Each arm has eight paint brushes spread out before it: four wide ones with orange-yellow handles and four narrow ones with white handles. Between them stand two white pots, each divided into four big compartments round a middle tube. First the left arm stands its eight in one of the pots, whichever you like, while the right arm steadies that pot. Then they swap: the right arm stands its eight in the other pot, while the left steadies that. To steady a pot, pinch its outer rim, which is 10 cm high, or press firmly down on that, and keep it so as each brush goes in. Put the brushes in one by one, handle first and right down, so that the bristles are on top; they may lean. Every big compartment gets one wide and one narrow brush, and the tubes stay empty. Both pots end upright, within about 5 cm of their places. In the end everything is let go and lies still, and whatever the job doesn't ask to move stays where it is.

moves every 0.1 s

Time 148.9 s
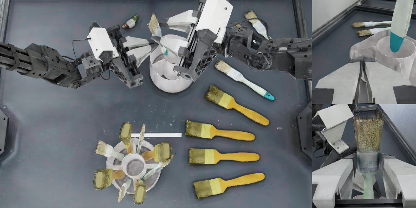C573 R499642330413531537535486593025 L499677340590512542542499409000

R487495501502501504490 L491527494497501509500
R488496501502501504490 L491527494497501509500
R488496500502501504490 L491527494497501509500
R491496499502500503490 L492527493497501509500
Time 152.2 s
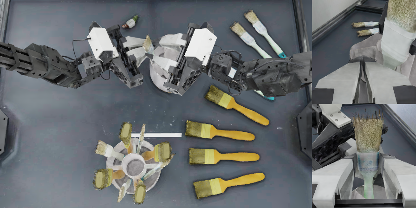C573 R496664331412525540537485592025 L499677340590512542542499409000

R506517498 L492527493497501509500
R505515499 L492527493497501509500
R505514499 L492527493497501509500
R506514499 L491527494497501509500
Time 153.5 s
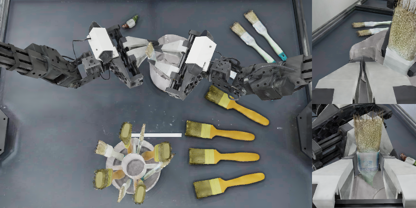C573 R497670330412526539537485592025 L499677340590512542542499409000

L492527493497501509500
L492527493497501509500
L491527494497501509500
L491527494497501509500
R500499500500499500514 L491527494497501509500
R500500500500499500511 L492527493497501509500
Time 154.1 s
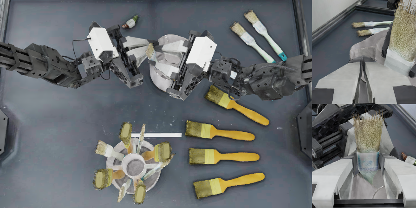C573 R497670330412526539536486592031 L499677340590512542542499409000

R500499501500500500508 L492527493497501509500
L492527493497501509500
L491527494497501509500
L491527494497501509500
R513497494499500498500 L491527494497501509500
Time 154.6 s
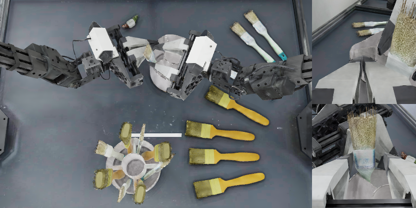C573 R498670330412527539536486592035 L499677340590512542542499409000

R526494488498499497500 L492527493497501509500
R532492485494498491500 L492527493497501509500
R530494483491496485500 L492527493497501509500
R529496484488496482500 L491527494497501509500
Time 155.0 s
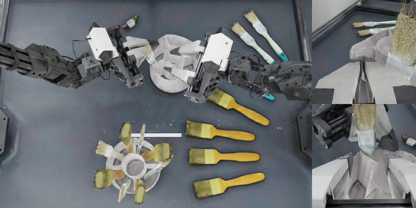C573 R508668325415540534532490594035 L499677340590512542542499409000

R529498486487497481500 L491527494497501509500
R528501486486498480523 L491527494497501509500
R525502484486498480523 L492527493497501509500
R521503481486499481513 L492527493497501509500
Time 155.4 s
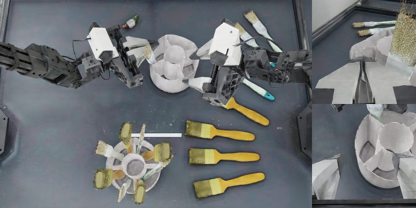C573 R517669320425562523528499596056 L499677340590512542542499409000

R520504481490498480500 L492527493497501509500
R518509479493496479500 L491527494497501509500
R515512474491495479500 L491527494497501509500
R513516471491495479500 L491527494497501509500
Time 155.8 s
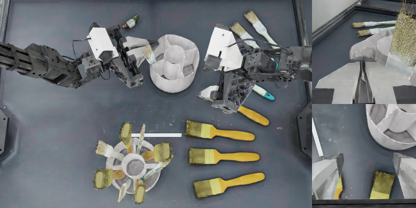C573 R527673313446583512527504596058 L499677340590512542542499409000

R512519469492495479500 L492527493497501509500
R511522469493495478500 L492527493497501509500
R512523469495494478500 L492527493497501509500
R512523469497493477500 L491527494497501509500
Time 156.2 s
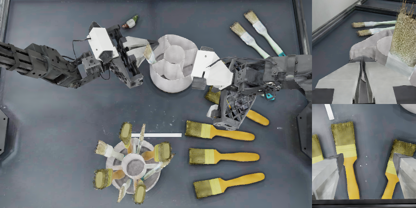C573 R533681302470595502523505597058 L499677340590512542542499409000

R512523469497493477500 L491527494497501509500
R510523473499493479500 L491527494497501509500
R506521478500494483500 L492527493497501509500
R504519482501494487500 L492527493497501509500
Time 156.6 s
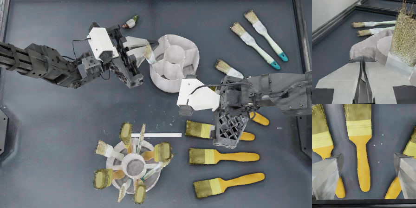C573 R538688294493600500517501598058 L499677340590512542542499409000

R501513488500496491500 L492527493497501509500
R496511493500497495500 L491527494497501509500
R493511496500499497500 L491527494497501509500
R493511497 L491527494497501509500
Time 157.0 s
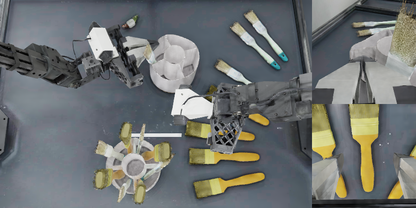C573 R538693292500600500515500599058 L499677340590512542542499409000

R492510497 L492527493497501509500
R492508497 L492527493497501509500
R493508497501498500500 L492527493497501509500
R493508497 L491527494497501509500
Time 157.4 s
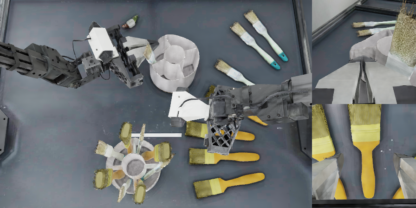C573 R537695292501600500515500599058 L499677340590512542542499409000

R493507497 L491527494497501509500
R494504497 L491527494497501509500
R495502498 L492527493497501509500
R496501498 L492527493497501509500
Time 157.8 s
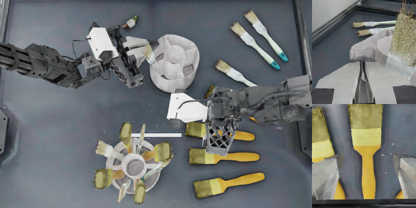C573 R536697292501600500515500599058 L499677340590512542542499409000

R496501498 L492527493497501509500
R496501498 L491527494497501509500
R497501498 L491527494497501509500
R497500498 L491527494497501509500
R498500498 L492527493497501509500
